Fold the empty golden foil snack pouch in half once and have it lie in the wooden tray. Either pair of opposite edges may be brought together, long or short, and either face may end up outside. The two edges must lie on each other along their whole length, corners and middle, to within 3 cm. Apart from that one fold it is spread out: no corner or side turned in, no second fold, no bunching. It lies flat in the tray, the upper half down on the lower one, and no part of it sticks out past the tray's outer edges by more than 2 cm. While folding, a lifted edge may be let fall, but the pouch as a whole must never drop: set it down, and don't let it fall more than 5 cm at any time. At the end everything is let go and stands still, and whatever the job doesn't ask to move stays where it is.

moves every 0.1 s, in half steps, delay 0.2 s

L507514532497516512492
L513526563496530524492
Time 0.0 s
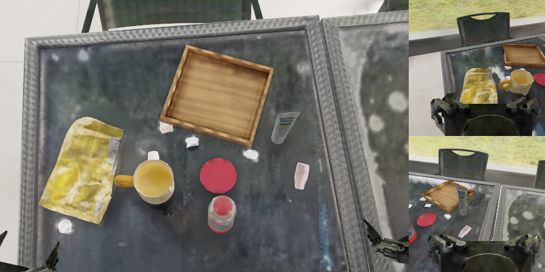C569 R583742304473556578594500533102e587704157 L415742295518558579597503476101e414695149

L514532579494536531485
L512536575492536531489e351478611
L512534577494538531485e355462622
L512538575494538531490
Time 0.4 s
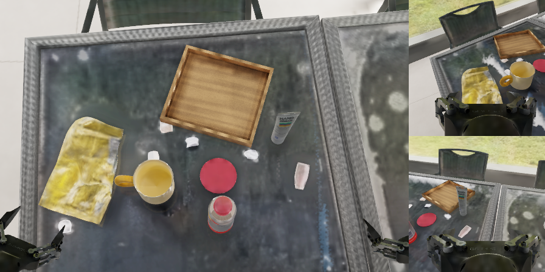C569 R583742304473556578594500533102e587704157 L418747308523565573587519456087e396695163

L508538578494536531485
L508536578492536531489
L506536578492536531485e415408665
L504536578494536531489e439416662
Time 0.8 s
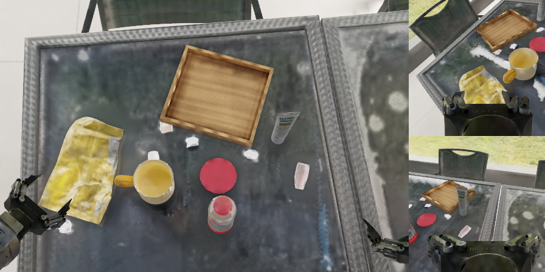C569 R583742304473556578594500533102e587704157 L422754325527574562563535431069e372685194

L498540574495534533485
L504540576493536533489
L511538583492536531485e533586606
L511534583494532527490
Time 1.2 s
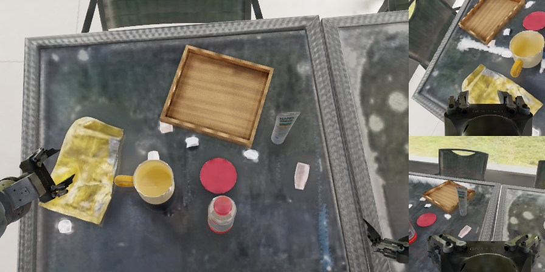C569 R583742304473556578594500533102e587704157 L423761337525581553537542417054e367681217

L508540574494530525488
L508542570496528522492
L507546566496524520490
L505548562494522521493
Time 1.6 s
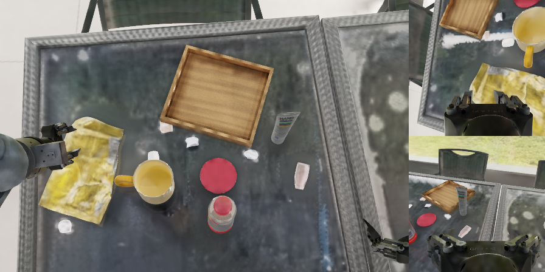C569 R583742304473556578594500533102e587704157 L426768353521587545508544411039e374694237

L507550560494522521491
L505550560496522520494
L505552558496522520491
L503552558496522520493
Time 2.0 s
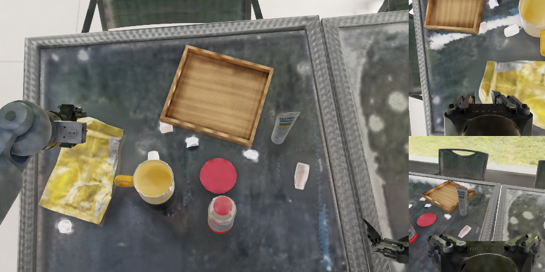C569 R583742304473556578594500533102e587704157 L429779367514591539483541410028e384699254

L499530534497512510500
L493512511
L492502501e506508500
Le506508500
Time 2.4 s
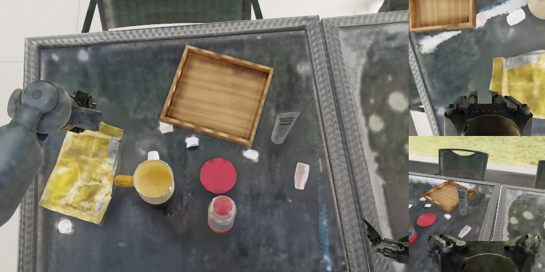C569 R583742304473556578594500533102e587704157 L429784372511593536474538411023e390701261

hold
hold
hold
hold
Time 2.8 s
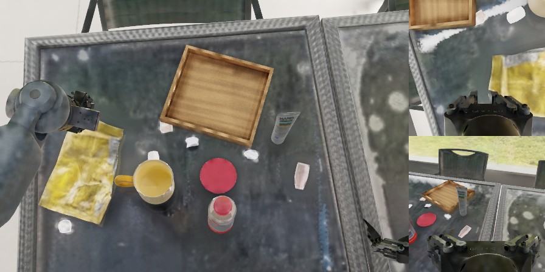C569 R583742304473556578594500533102e587704157 L429784372511593536474538411023e390702261

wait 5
L498520496
L498534496
L498540494498502500500
L498528496
L496522498
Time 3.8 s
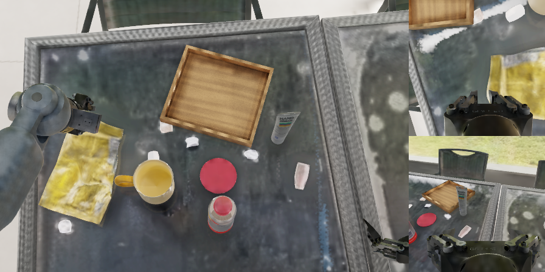C569 R583742304473556578594500533102e587704157 L429789372511593536473537411023e391703261

L498520498
L502518498
L500516498
L500514500
